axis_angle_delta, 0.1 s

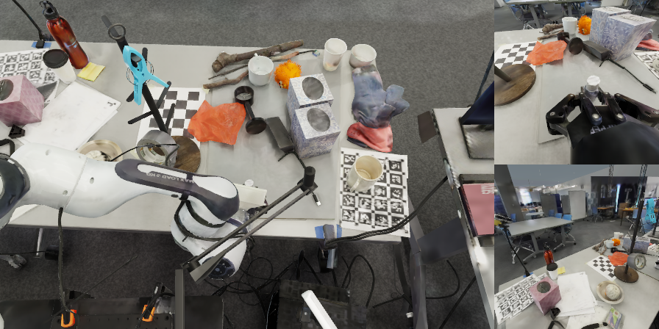R 496 -371 62, 76 -21 -61, -26 -97 0, 32. Camera 109 -359 997, 45 -1 -89, -2 -100 0

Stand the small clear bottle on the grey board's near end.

position: -0.1 -0.6 0.5; rotation: -0.10 -0.89 -0.44 1.9; gripper: 0.0
